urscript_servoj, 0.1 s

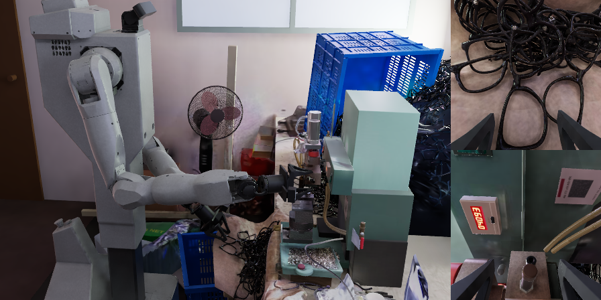R joints -14 -8 -14 87 -102 -32 -14, 751 -326 309, 95 31 0, 0 0 -100, 59. L joints 5 7 -55 -84 40 22 -50, 460 -136 -19, 71 -10 -70, -13 -99 0, 59. Camera 642 -1749 927, -11 93 -34, 99 11 0
servoj([-0.2409, -0.1425, -0.2454, 1.5154, -1.7757, -0.5514, -0.2374]) # right
rq_move(87) # right
servoj([0.0888, 0.1162, -0.9662, -1.4606, 0.7063, 0.3777, -0.8701]) # left
rq_move(87) # left

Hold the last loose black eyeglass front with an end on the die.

rq_move(85) # right
servoj([0.0890, 0.1167, -0.9672, -1.4641, 0.7022, 0.3806, -0.8751]) # left
rq_move(63) # left
